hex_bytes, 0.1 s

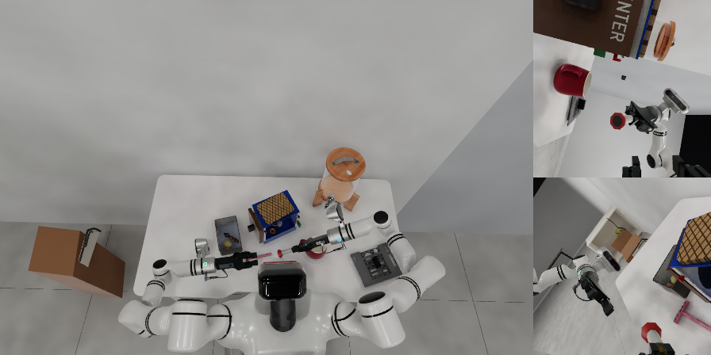R 106 1171 366, -87 47 -15, 30 75 59, 9. L -47 1146 321, 99 -1 13, -4 -97 26, 44. Camera 1396, 0 87 50, 100 0 0

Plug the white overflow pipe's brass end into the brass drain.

8067B584B8BB88580DFFF800800800800800800454
